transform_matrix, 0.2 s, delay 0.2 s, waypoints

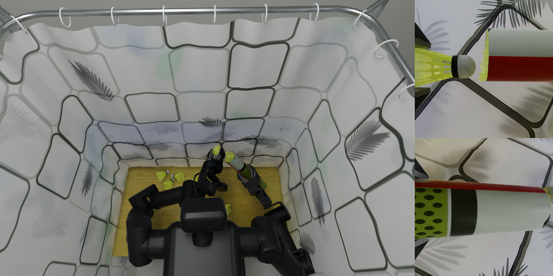R 419 -224 216, 88 48 6, 39 -78 49, 66. L 434 -72 410, 95 -27 -13, 14 80 -58, 48. Camera -120 -19 1436, 52 0 -85, -2 -100 -1
right matrix: -0.277 0.393 0.877 0.419 0.405 -0.780 0.477 -0.224 0.871 0.487 0.057 0.216; gripper: 0.066
left matrix: -0.263 0.143 0.954 0.434 -0.537 0.800 -0.268 -0.072 -0.802 -0.582 -0.133 0.410; gripper: 0.048

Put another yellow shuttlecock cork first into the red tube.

right matrix: -0.277 0.392 0.877 0.420 0.406 -0.780 0.477 -0.224 0.871 0.488 0.057 0.216; gripper: 0.024
left matrix: -0.262 0.146 0.954 0.439 -0.536 0.800 -0.270 -0.111 -0.803 -0.582 -0.131 0.383; gripper: 0.027
